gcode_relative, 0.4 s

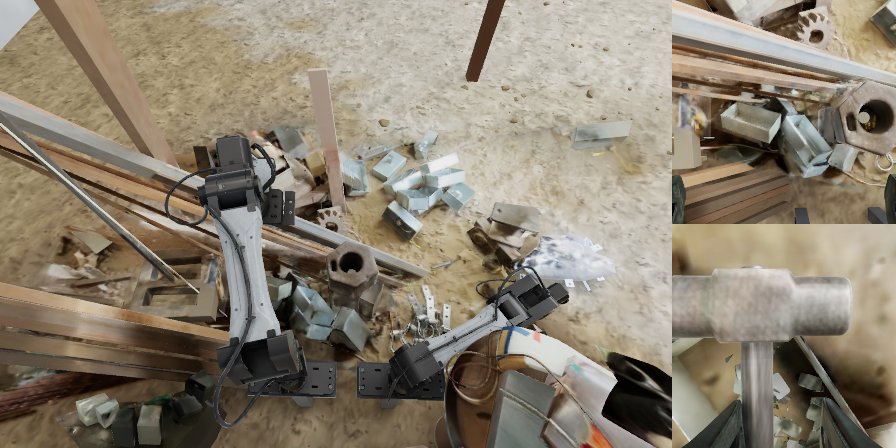R 302 -581 77, 37 -12 -92, -20 -98 5, 40. L 277 177 667, 48 0 -88, 0 -100 0, 98. Camera -170 -1 1298, 55 3 -83, 3 -100 -2

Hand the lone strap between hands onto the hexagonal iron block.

T1 G91 G1 X-8.5 Y10.3 Z49.0 A0.4 B0.5 C1.1 S40.1
